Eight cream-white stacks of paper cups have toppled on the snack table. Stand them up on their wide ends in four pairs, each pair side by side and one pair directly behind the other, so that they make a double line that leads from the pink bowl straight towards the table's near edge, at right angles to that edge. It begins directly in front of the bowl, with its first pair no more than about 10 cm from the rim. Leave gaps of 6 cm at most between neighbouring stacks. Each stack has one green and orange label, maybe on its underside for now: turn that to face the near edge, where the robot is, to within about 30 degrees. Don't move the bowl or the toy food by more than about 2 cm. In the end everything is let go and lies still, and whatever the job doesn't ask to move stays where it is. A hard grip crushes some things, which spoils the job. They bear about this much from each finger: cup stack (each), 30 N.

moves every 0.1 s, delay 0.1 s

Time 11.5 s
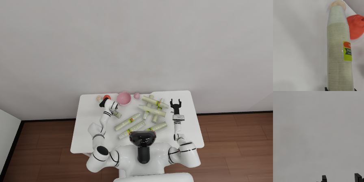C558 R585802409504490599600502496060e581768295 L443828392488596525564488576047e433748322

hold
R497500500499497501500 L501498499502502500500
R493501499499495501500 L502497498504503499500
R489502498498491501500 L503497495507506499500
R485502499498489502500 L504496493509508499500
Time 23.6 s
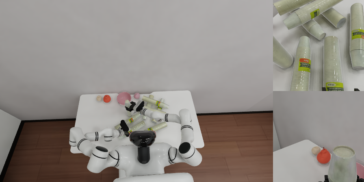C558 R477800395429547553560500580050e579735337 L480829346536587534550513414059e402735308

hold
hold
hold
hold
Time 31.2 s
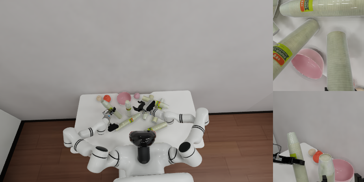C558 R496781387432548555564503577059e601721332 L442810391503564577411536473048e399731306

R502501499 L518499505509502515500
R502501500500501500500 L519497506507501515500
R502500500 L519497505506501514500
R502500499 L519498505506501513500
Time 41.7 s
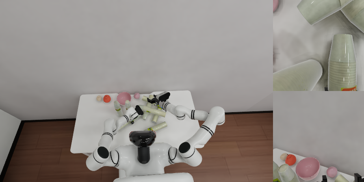C558 R526768397452557566585511552059e611698325 L481846377487597520552524418048e455746326

L500500500500500500494
L500493500500500500494
L500485500500500500504
L500475500
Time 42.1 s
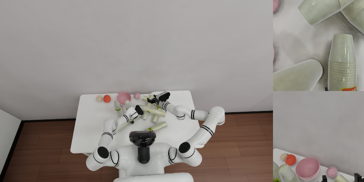C558 R526768397452557566585511552059e611697325 L481843377487597520552524418048e453745327

L499468500
L500465501
L500465502e488482512
L501479502e493486509
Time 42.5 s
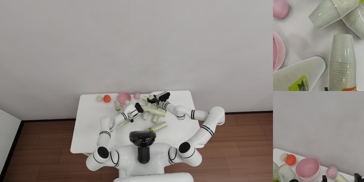C558 R526768397452557566585511552059e611697325 L481830376487597520553523418048e449742329

L499493502
hold
hold
hold
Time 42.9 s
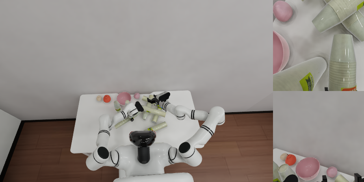C558 R526768397452557566585511552059e611697325 L481828377487597520552524418048e446739331

hold
L500498499502500498500
L501496499504500496500
L500494498506499494500
L501492497508499492500
L501490496510500489500
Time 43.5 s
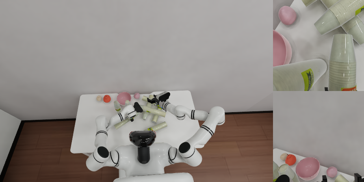C558 R526768397452557566585511552059e611697325 L482825376495596529556527421048e438742327

L502488496511499487500
L501487495512499486500
L501486495512499486500
L500486496512499486500
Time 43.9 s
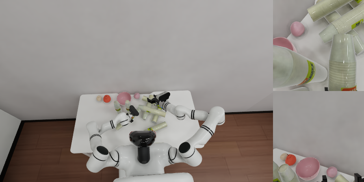C558 R526768397452557566585511552059e611697325 L483820374512588546562529428048e423747317

L500485497512499485500
L499486496511499485500
L498486497511498485500
L498488498511498485500
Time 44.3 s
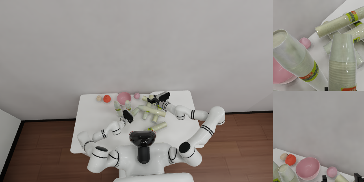C558 R526768397452557566585511552059e611697325 L483813374528574561570528434048e412751300

L498489498511499484500
L497491498510500484500
L496492499510499485500
L495492501510499485500
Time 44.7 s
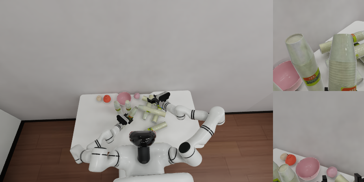C558 R526768397452557566585511552059e611697325 L482808373542555572576522438048e408754281

L497492500510500484500
L496492501510500484500
L497492501509500483500
L498491501509500484500
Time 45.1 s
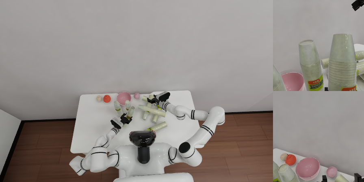C558 R526768397452557566585511552059e611697325 L481805374553533578579513441048e412757268

L498490501509501486500
L498491501508501487500
L498493502507501488500
L500496502506501489500
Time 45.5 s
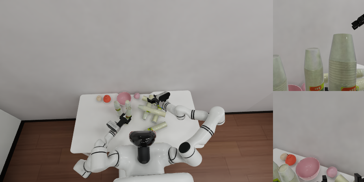C558 R526768397452557566585511552059e611697325 L480802374559513580580505440048e418761266

L500497502505501491500
L500505501504501493500
L500510501504501494500
L501508501502500496500
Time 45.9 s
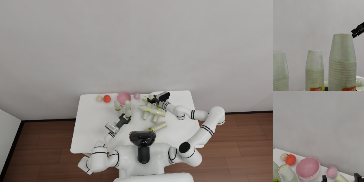C558 R526768397452557566585511552059e611697325 L480804374561502579579501439048e422764271

L502506502
L502506501
L501506501
L501505501
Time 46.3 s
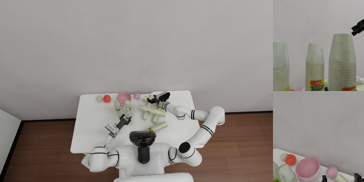C558 R526768397452557566585511552059e611697325 L480808374561501580580500439048e426766275

L501505501
L501505501
L501504501
L501501501
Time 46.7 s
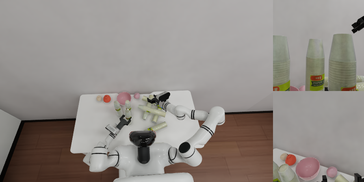C558 R526768397452557566585511552059e611697325 L480811374560501580580500440048e427767277

L501499501
L501498501
L501498501
L501498501
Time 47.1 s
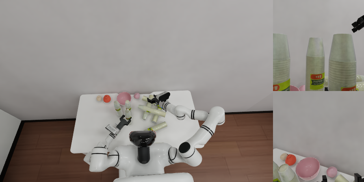C558 R526768397452557566585511552059e611697325 L480810374560500580580500440048e428767278

L501498501
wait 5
L500500500500500500514
L500500500500500500512
L500500500500500500508
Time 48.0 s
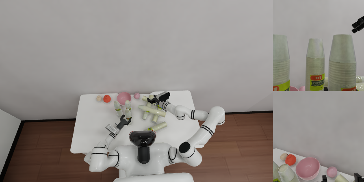C558 R526768397452557566585511552059e611697325 L480810375560500580580500440058e428767278

hold
hold
hold
hold
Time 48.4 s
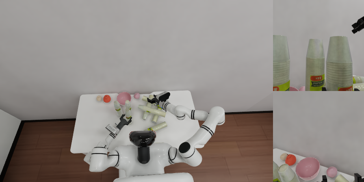C558 R526768397452557566585511552059e611697325 L480810375560500580580500440059e428767278

hold
hold
L495501493
L489500486
L483501479
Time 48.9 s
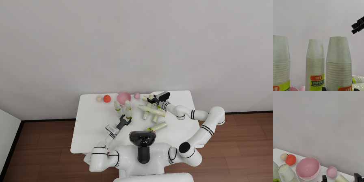C558 R526768397452557566585511552059e611697325 L478810372560500580580500440059e427766276

L480501476
L481501475
L483501476499500501500
L492503479498501504500
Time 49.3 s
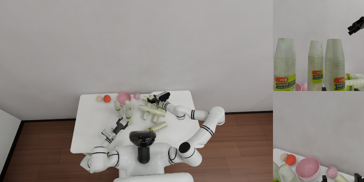C558 R526768397452557566585511552059e611697325 L472810363560500580580500440059e423764269

L500505481496502506500
L511507484494503509500
L518508486493503512500
L524508486493504514500
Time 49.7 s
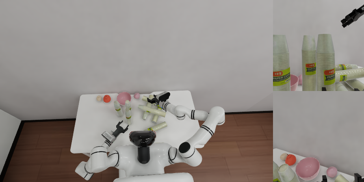C558 R526768397452557566585511552059e611697325 L476813357562514577577505437059e418760261

L527510486492505516500
L528511487491506516500
L528510489491506516500
L528510490491507516500
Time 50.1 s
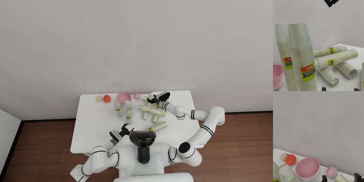C558 R526768397452557566585511552059e611697325 L487818352561539569570513430059e413756260

L528508491491507515500
L527509492492508516500
L528509493491508515500
L528509494491508515500
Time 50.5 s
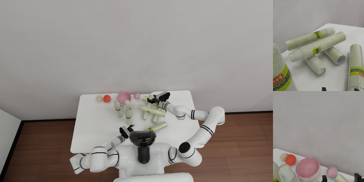C558 R526768397452557566585511552059e611697325 L498823349556561555559516421059e409755277

L529509493491509515500
L528507493492509513500
L523506494493508511500
L518505495495506509500
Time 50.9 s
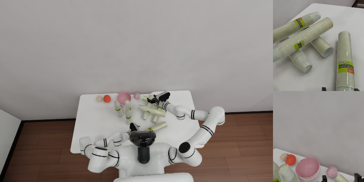C558 R526768397452557566585511552059e611697325 L509827346549578540547515413059e416755300

L510503498498503505500
L509502498497503503500
L507504497496503505500
L509502498498503504500
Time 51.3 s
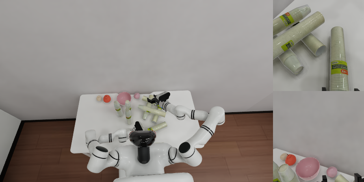C558 R526768397452557566585511552059e611697325 L513828345544583534542514410059e423753310

L508503497498502503500
L506503498497502504500
L506502498497502504500
L507502499498502503500
